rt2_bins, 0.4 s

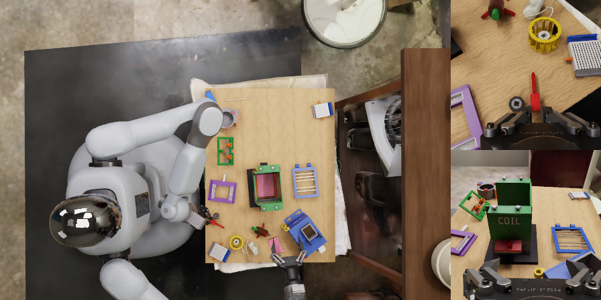R 576 -212 163, 2 84 -54, 100 -2 0, 92. L 300 -134 31, 39 -31 -87, -62 -78 0, 14. Camera 343 132 1992, 2 1 -100, 99 -12 2

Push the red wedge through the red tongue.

0 128 128 128 128 128 128 24 149 134 161 128 128 153 255
